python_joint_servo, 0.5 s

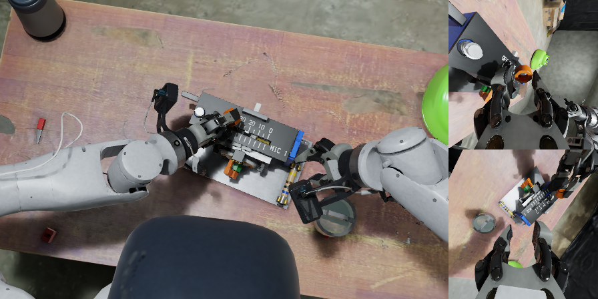R joints 33 -27 -43 -118 -68 -45 -1, 334 -153 256, 1 51 -86, 77 54 34, 43. L joints 34 -46 -1 -108 -59 12 21, 416 9 185, 58 -62 -53, 33 -41 85, 34. Camera 181 -15 1303, 15 2 -99, 15 -99 0
right.servo_j([0.573, -0.476, -0.753, -2.058, -1.185, -0.781, -0.014])
right.gripper.move(0.043)
left.servo_j([0.594, -0.807, -0.016, -1.883, -1.037, 0.206, 0.373])
left.gripper.move(0.034)

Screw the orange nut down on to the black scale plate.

right.servo_j([0.616, -0.236, -0.899, -1.899, -1.621, -0.701, -0.585])
right.gripper.move(0.041)
left.servo_j([0.485, -0.878, -0.099, -1.850, -1.325, 0.584, 0.487])
left.gripper.move(0.000)
